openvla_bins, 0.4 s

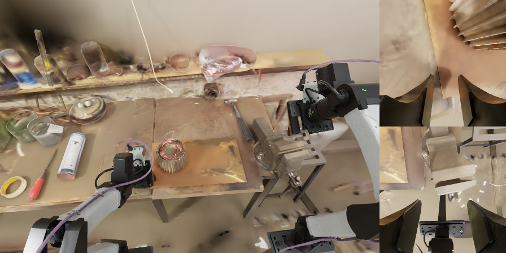R 367 14 668, -1 18 98, 100 -8 2, 67. L -166 212 834, 29 -8 95, 95 -9 -29, 35. Camera 807, -3 -63 -78

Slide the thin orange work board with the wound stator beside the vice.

128 128 128 128 128 128 255 88 114 78 116 106 134 255
